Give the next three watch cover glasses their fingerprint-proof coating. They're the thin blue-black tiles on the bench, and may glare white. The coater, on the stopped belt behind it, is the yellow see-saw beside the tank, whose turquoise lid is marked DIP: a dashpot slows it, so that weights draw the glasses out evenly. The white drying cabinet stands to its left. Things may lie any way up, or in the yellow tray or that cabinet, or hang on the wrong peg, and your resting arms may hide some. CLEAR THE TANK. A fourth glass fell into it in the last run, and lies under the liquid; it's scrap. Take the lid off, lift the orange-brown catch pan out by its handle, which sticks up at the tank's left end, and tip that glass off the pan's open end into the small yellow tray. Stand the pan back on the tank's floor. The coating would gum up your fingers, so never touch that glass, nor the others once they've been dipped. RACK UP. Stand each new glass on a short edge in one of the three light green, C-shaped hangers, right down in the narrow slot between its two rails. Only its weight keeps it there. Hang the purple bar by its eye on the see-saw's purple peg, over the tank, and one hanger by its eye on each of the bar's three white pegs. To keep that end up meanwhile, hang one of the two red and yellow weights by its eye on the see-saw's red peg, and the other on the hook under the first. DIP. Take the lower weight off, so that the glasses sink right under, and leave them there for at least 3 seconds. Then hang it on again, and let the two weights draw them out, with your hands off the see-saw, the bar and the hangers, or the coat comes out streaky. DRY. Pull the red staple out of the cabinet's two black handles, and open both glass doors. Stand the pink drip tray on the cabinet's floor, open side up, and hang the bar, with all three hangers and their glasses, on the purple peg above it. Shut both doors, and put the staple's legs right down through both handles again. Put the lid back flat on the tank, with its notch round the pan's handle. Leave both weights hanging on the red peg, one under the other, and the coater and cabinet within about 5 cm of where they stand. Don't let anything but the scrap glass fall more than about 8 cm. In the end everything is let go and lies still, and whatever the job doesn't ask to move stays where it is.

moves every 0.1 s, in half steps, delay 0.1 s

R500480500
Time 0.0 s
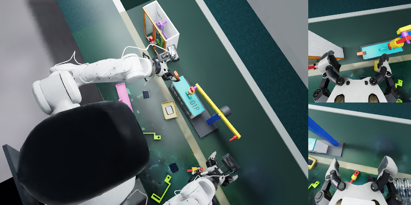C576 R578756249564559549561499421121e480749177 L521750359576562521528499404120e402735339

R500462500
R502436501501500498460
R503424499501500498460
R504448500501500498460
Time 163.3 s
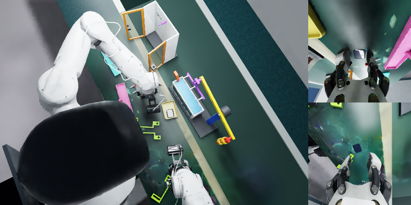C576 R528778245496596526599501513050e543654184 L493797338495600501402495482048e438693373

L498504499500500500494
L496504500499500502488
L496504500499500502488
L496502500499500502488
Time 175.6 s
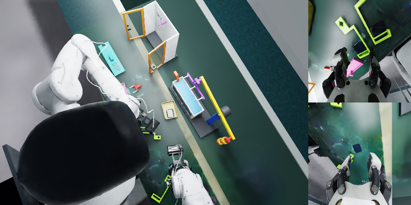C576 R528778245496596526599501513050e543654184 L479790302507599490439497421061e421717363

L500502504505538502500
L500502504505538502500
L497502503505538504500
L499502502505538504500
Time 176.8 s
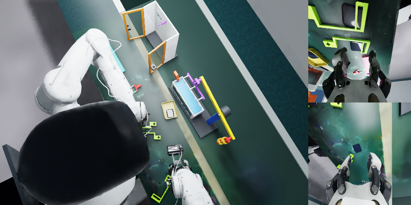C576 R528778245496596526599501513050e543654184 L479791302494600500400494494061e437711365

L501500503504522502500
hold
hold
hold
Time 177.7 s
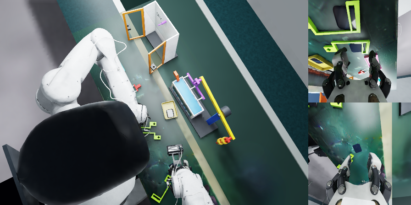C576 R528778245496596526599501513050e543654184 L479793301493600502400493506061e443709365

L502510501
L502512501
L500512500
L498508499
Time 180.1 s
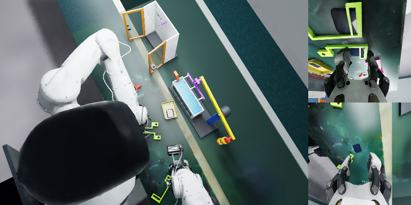C576 R528778245496596526599501513050e543654184 L480797300494600502400493507049e447708364

L497502501499500502494
L496502498499500502504
L497502501
hold
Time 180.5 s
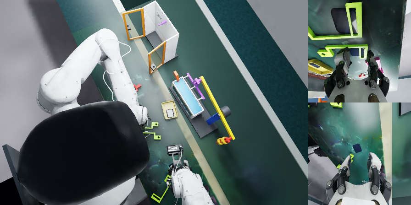C576 R528778245496596526599501513050e543654184 L480797300493600502400493507049e447707364

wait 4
L498498499500500500514
L498496499500500500513
L496474500499500502509
L496454500
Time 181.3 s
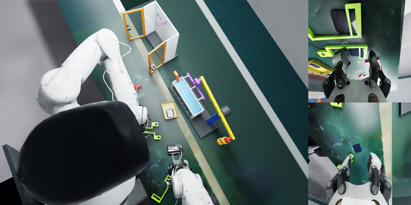C576 R528778245496596526599501513050e543654184 L479796300492600502401492506060e447707364

L504464502
L506486501e507488503
Le508492502
hold
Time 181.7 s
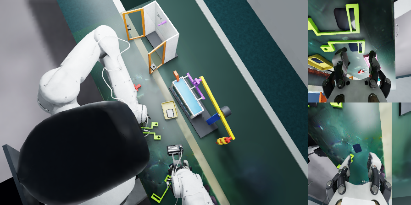C576 R528778245496596526599501513050e543654184 L479791301492600502401492506060e447704366

hold
hold
L503504497
L508508497
L512512499
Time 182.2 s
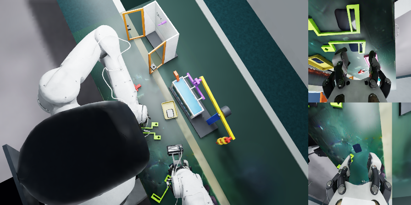C576 R528778245496596526599501513050e543654184 L479791300492600502401492507060e448704365

L510512498500502500500
L507512499e519496493
L504512500e518494495
L505514502
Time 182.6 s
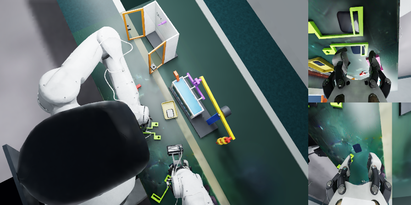C576 R528778245496596526599501513050e543654184 L481793300492600501401492507060e450705364

L504512502
L501508503
L497506501
L498508499
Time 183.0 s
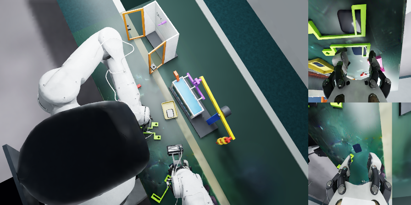C576 R528778245496596526599501513050e543654184 L482795300493600502401492508060e451704364

L500508500
L499506502
L499506502
L497506501e510496498
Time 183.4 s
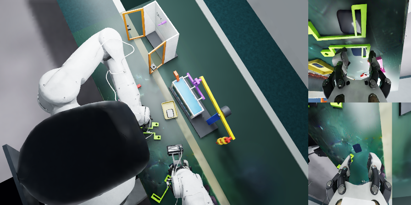C576 R528778245496596526599501513050e543654184 L482796300493600502401492507060e451705364

L497508501e511496496
L501506503
L501506503
L500500500
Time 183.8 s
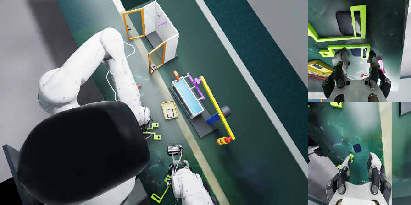C576 R528778245496596526599501513050e543654184 L482797299493600501401492508060e452704363

hold
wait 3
L499502502500500500494
L499502502500500500494
L499500502500500500488
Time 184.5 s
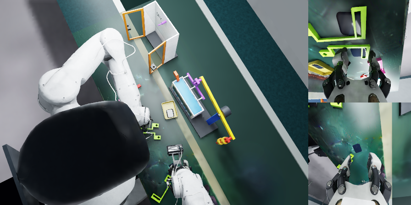C576 R528778245496596526599501513050e543654184 L482797299493600501401493508058e452704363

L499500502500500500488
L497502501500500500488
L498502499500500500488
L498502499499500502494
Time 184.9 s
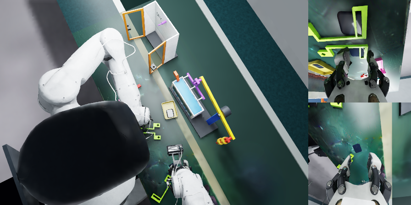C576 R528778245496596526599501513050e543654184 L482797299493600502401493508049e453704363

L497502501499500502494
L497502501500500500494
L497502501500500500504
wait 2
L497498501500500500514
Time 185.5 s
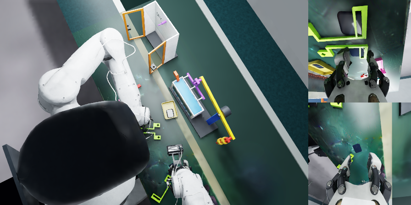C576 R528778245496596526599501513050e543654184 L482797299493600502401493508049e453704363

L497496501500500500513
L498474504500500500509
L500452504
L505464502
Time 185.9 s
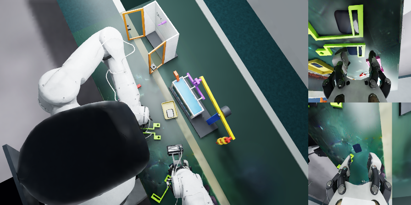C576 R528778245496596526599501513050e543654184 L481794300492600502401492507060e452703364

L506486501
L504496502
L504496500
L504498500
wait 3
L503504499502502501500
L508508497
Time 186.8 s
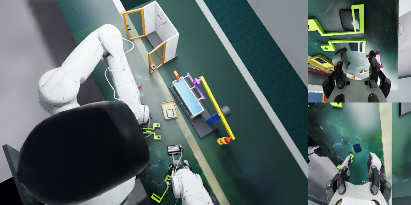C576 R528778245496596526599501513050e543654184 L482791300493600502401492508060e452701365

L511512496
L510512498
L506512496
L504514495
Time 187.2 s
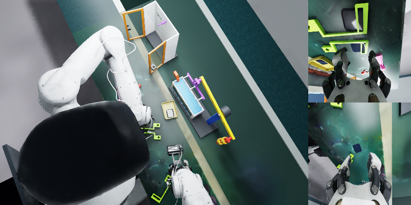C576 R528778245496596526599501513050e543654184 L483793300493600503401492508060e454702364

L502516495499502502500e514500493
L499512497e511498494
L499508502
L500508500
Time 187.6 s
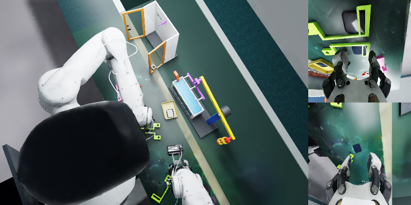C576 R528778245496596526599501513050e543654184 L484795299492600502401492509060e455702363

L500508500
L498508499
L496508498
L497508497
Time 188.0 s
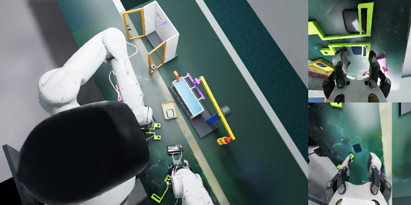C576 R528778245496596526599501513050e543654184 L485796300492600503401492509060e455703363

L497508497
L496508498
L496508498
L496508498
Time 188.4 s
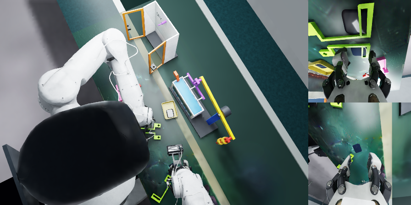C576 R528778245496596526599501513050e543654184 L485797300492600503401492509060e455703362

L496508498
L500500500
hold
hold
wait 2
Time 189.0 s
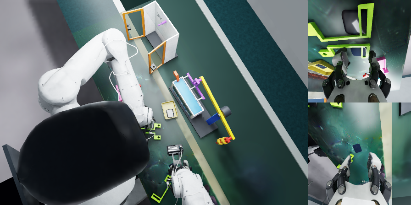C576 R528778245496596526599501513050e543654184 L485797300492600503401492509060e455703362

L500502500500500500494
L500502500500500500494
L500502500500500500488
L498502499500500500488
L497502501500500500488
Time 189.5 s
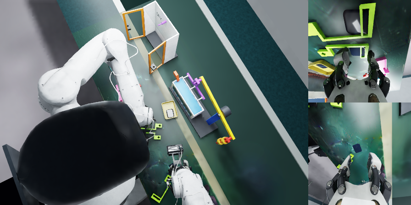C576 R528778245496596526599501513050e543654184 L485797300493600502401492509051e456703362

L496502500500500500488
L496502500500500500494
L494502499500500500494
L494502499500500500494
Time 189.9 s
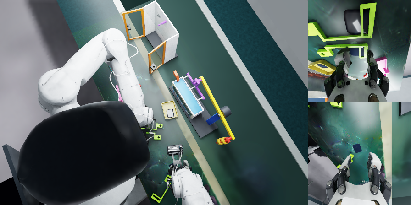C576 R528778245496596526599501513050e543654184 L485797300493600503401493510048e456703362

L496502500499500502504
L496502500
L496502500
L496502500
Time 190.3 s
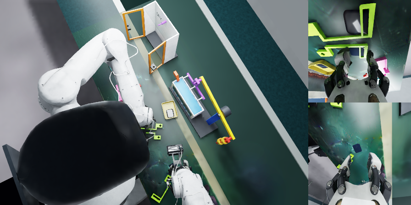C576 R528778245496596526599501513050e543654184 L485797299493600502401493510048e456703362

L496502500
L496502500
L496502500
L496500500500500500514
L496498500500500500506
L500476500500494500488
L507454499500486500488
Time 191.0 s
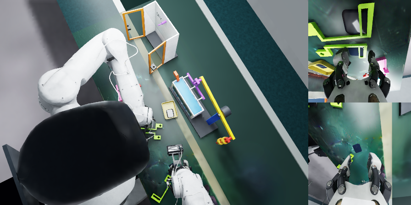C576 R528778245496596526599501513050e543654184 L484796300492600502401492509053e455703362

L521464497501476498488
L528484495502468496493
L528494497502464496494
L525496494501462498500
